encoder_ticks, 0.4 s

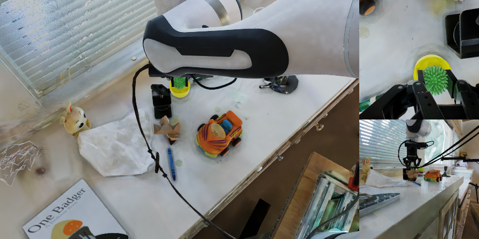R joints -10 9 -5 -115 1 123 42, 560 -151 56, -3 0 -100, 84 54 -2, 33. Camera 323 208 666, 25 -38 -89, -84 -55 0
1934,2155,1989,745,2065,3449,2526,33

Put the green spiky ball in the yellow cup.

1934,2144,1988,717,2065,3485,2519,0
